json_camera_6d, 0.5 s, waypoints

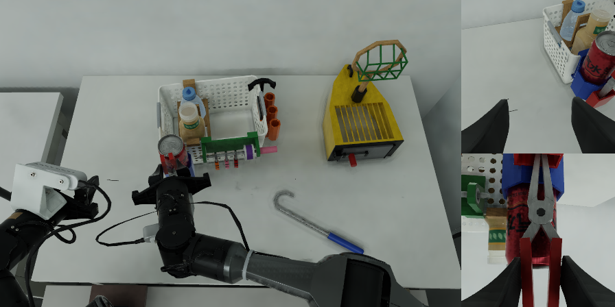R -122 29 708, -21 -52 83, -97 24 -10, 29. L -275 49 639, 21 -46 87, 97 20 -12, 49. Camera 854, -3 -44 -90
{"right": {"position": [-0.122, 0.029, 0.708], "rotation": [0.147, 0.822, 0.550, -0.966, 0.239, -0.101], "gripper": 0.029}, "left": {"position": [-0.275, 0.049, 0.639], "rotation": [0.118, -0.866, -0.486, 0.971, 0.202, -0.125], "gripper": 0.049}}

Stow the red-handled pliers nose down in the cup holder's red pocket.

{"right": {"position": [-0.120, 0.032, 0.713], "rotation": [0.144, 0.826, 0.545, -0.968, 0.231, -0.096], "gripper": 0.019}, "left": {"position": [-0.275, 0.049, 0.639], "rotation": [0.119, -0.867, -0.485, 0.971, 0.203, -0.124], "gripper": 0.049}}
